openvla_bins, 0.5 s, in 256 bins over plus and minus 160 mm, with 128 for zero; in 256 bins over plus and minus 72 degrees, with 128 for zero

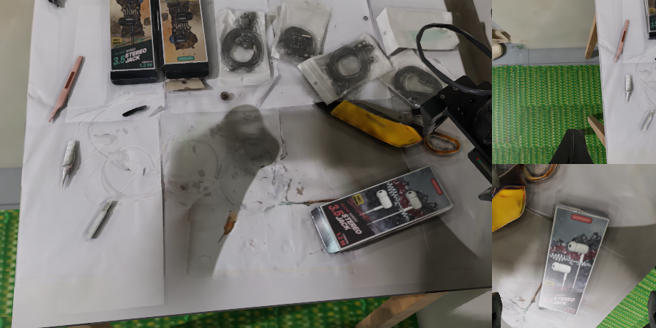R 262 -6 637, -9 36 93, 57 78 -24, 98. L -389 -88 448, -7 -8 99, 100 -3 7, 0. Camera 713, 5 -39 -92

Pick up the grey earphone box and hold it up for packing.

127 131 135 126 132 133 255 128 128 128 128 128 128 0
